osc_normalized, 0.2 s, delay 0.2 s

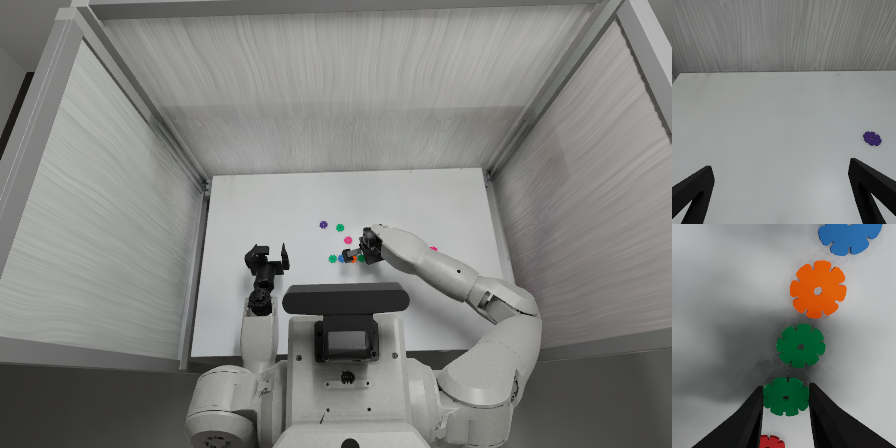R 458 -99 27, 0 1 -100, 96 28 0, 30. L 452 242 163, 94 -1 -35, 0 -100 2, 89. Camera 39 8 1313, 39 1 -92, -1 -100 -2

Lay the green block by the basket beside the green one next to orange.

[-0.002, -0.006, -0.014, 0.002, 0.003, 0.000, 0.56, 0.000, 0.000, 0.000, 0.000, 0.000, 0.000, -0.98]
